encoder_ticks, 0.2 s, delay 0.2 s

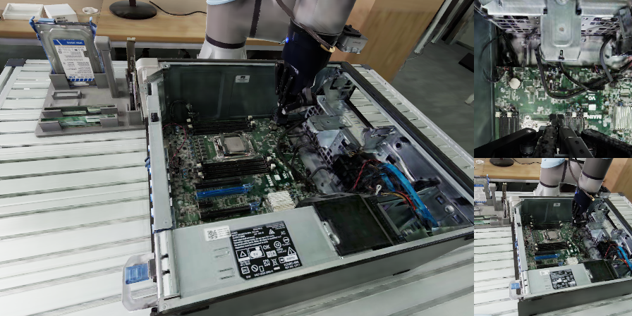R joints 73 -103 135 -122 -90 73, 358 25 124, 0 0 -100, 100 -1 0, 1. Camera 692 -204 410, -62 28 -73, 26 95 15
2873,872,3587,656,1020,2884,1

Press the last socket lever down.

2877,914,3561,639,1020,2887,1
